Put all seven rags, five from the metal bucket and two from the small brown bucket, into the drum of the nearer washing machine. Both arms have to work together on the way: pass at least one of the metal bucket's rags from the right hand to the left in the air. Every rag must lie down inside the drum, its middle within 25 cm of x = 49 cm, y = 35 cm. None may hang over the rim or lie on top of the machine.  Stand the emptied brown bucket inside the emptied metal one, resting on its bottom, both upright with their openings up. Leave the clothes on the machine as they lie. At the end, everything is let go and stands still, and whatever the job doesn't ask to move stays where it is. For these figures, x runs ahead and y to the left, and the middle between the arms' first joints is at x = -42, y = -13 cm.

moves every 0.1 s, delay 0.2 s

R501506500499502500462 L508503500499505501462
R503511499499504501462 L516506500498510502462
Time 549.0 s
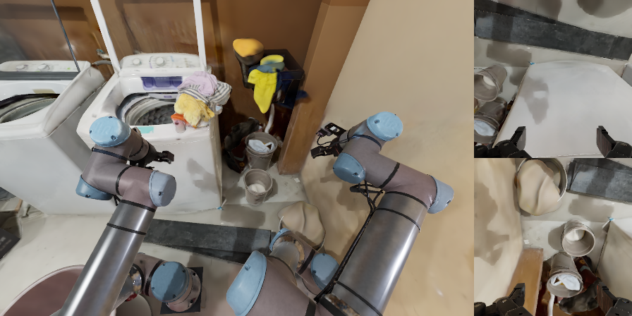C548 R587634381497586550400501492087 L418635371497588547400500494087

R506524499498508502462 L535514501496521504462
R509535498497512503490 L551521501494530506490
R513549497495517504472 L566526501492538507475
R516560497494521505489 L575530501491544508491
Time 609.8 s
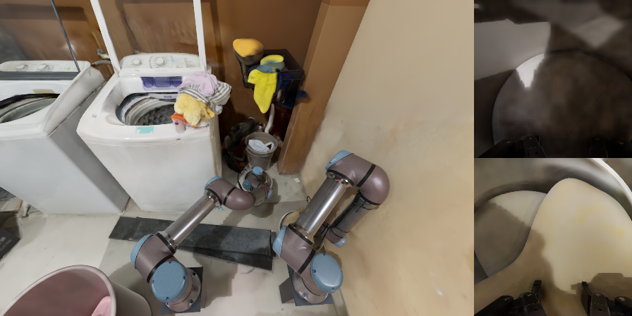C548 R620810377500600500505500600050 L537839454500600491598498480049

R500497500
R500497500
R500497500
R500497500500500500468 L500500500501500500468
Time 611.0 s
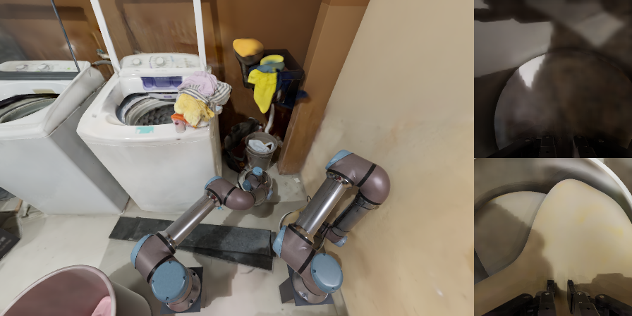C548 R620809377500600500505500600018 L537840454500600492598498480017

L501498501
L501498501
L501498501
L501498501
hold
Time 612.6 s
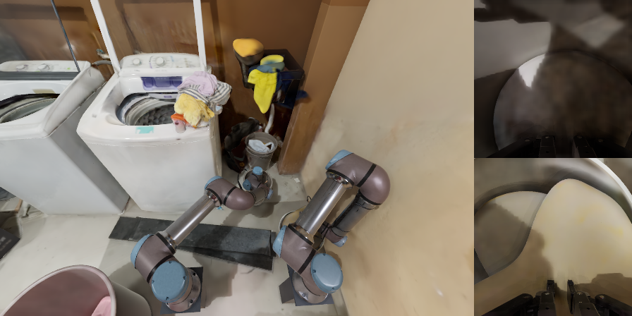C548 R620809377500600500505500600018 L537839454500600491598498481017

R500500499500500500490 L499500500500500500491
R500500500500500500490 L499501500500500500491
R500500499500500500490 L500501500500500500491
hold
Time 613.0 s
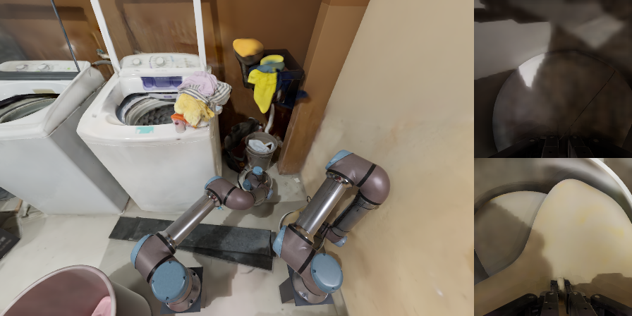C548 R620809377500600500505500600010 L537839454500600491598498481009

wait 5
L499493498
L499484498
L499464498
L501442501
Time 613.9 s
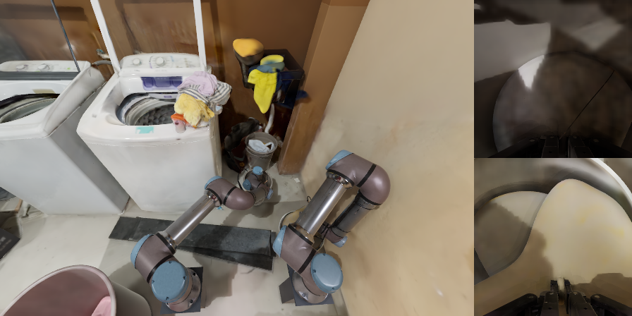C548 R620809376500600500505500600010 L537839454500600491598498481009

L501421501
L500406500
L500395500
L499389499
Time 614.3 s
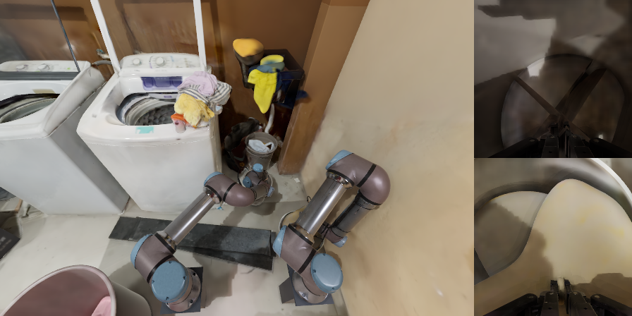C548 R620809376500600500505500600009 L537828454500600491598498481009

L499385499
L499384498
L499383498
L499383498
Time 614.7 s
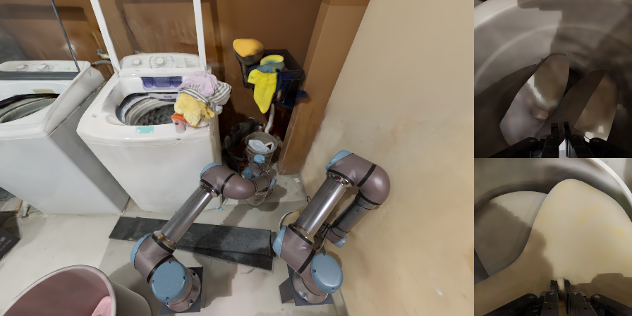C548 R620809376500600500505500600009 L537802454500600491598498481009

L499383498
L499383498
L499390498
L499397498
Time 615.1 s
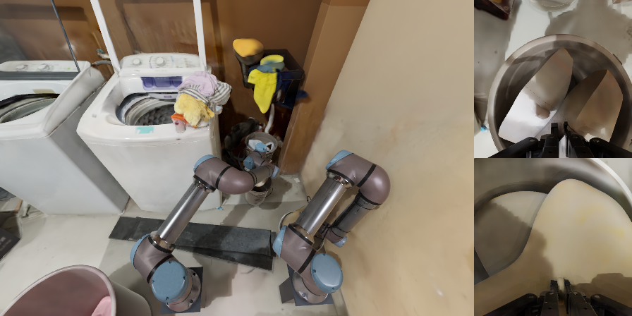C548 R620809376500600500505500600009 L537771454500600491598498481009

L499415498
L500431499
L500452500
L500470500
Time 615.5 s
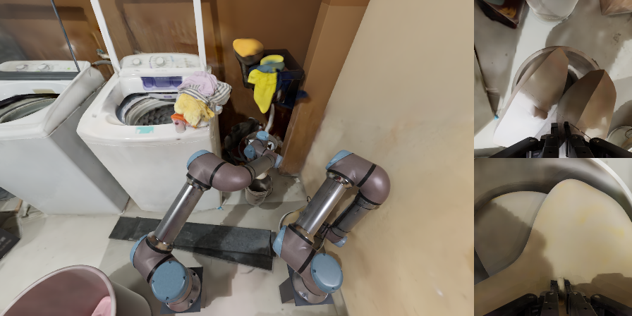C548 R620809376500600500505500600009 L536749453500600491598498481009

L500482500
L500489500
L500493500
L501495500
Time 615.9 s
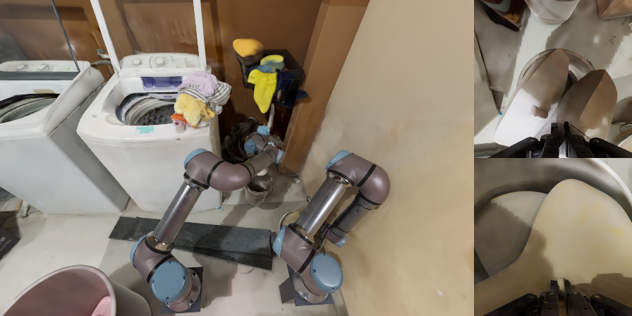C548 R620809376500600500505500600009 L536743453500600491598498481009

L501496500
L501497500
hold
hold
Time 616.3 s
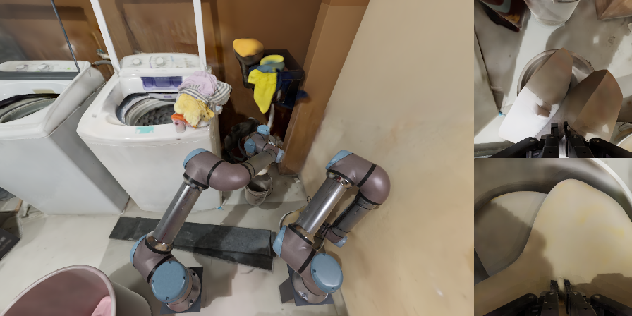C548 R620809376500600500505500600009 L536742453500600491598498481009

hold
hold
hold
L497492494
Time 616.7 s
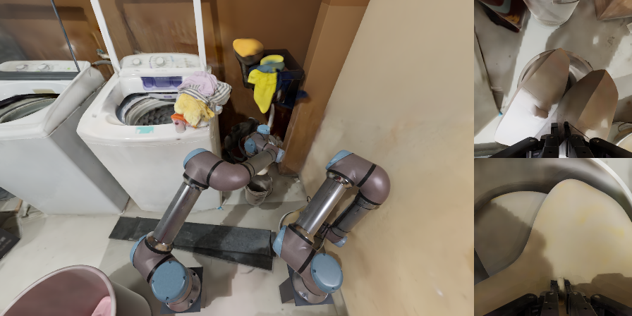C548 R620809376500600500505500600009 L537741453500600492598498481009

L495482488501500499491
L489460475502499499491
L485442463503499499491
L480424452503498498491
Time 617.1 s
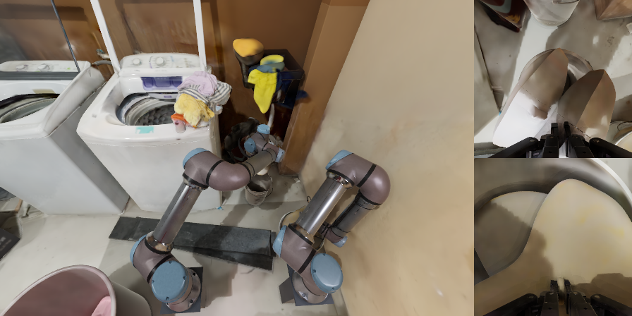C548 R620809376500600500505500600009 L536739452500600492598498481009

L477413445504498498491
L475406441504498498491
L474403439505498498491
L473402437505498499491
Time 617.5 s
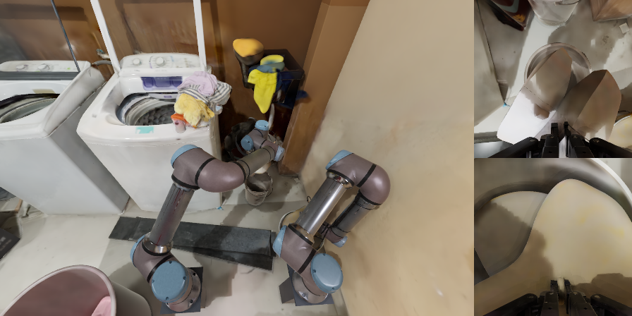C548 R620809376500600500505500600009 L532722442502600494598497482009

L473402437504497499491
L473401436504497499491
L473401436504497499491
L470402437504498498491
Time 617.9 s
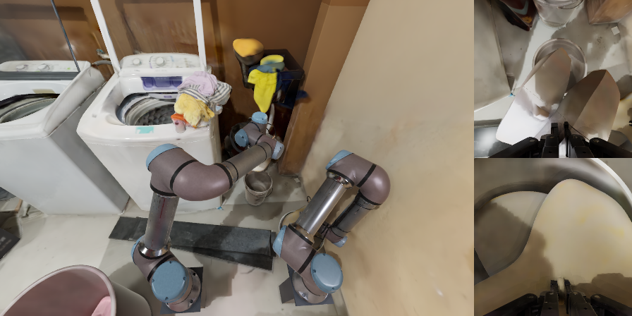C548 R620809376500600500505500600009 L526698428504600498599496484009

L466402438504498498491
L459404440505498498491
L453405442505499499491
L444409446505499499491
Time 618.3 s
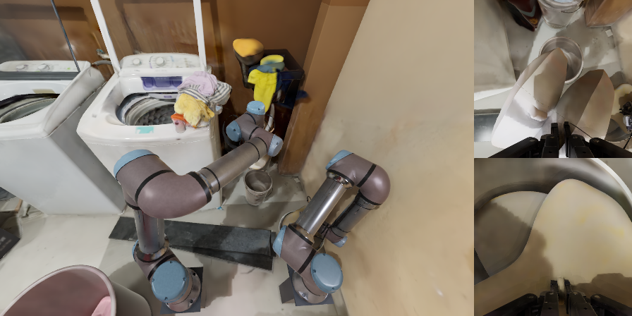C548 R620809376500600500505500600009 L519674413505600502599495485009

L437411449505500499491
L428416454504500499491
L421420457504501499491
L414425462504501499491
